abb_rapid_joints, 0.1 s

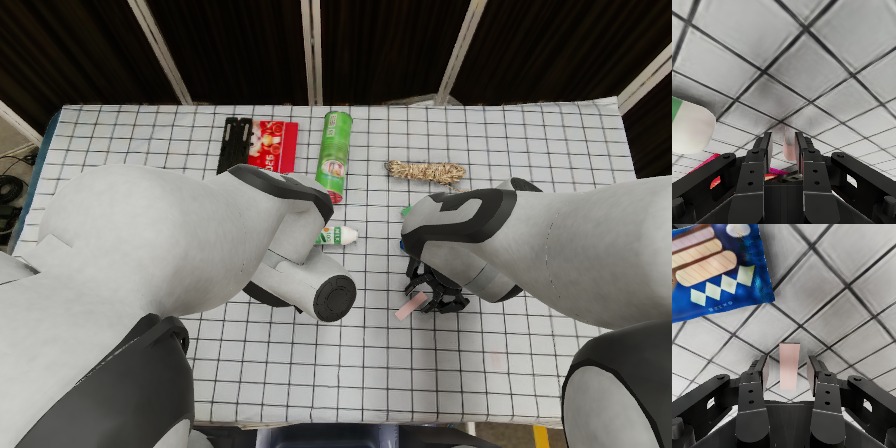R joints 5 14 1 -152 35 144 -24, 330 -172 22, -29 31 -90, -74 -67 1, 36. L joints -29 19 4 -146 91 146 -20, 419 127 26, 46 41 -79, -67 74 0, 22. Camera 166 -13 844, 35 2 -94, 5 -100 0
T_ROB_R: MoveAbsJ [4.6,13.8,1.0,-151.6,35.0,144.2,-24.3], vmax, fine, tool0;
T_ROB_R: g_MoveTo 36.3;
T_ROB_L: MoveAbsJ [-29.4,18.9,3.6,-146.0,91.2,146.2,-19.8], vmax, fine, tool0;
T_ROB_L: g_MoveTo 22.3;

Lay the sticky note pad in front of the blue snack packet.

T_ROB_R: MoveAbsJ [5.0,8.9,0.1,-152.8,32.4,141.0,-21.3], vmax, fine, tool0;
T_ROB_R: g_MoveTo 35.8;
T_ROB_L: MoveAbsJ [-29.8,14.1,2.6,-148.6,86.8,145.3,-16.0], vmax, fine, tool0;
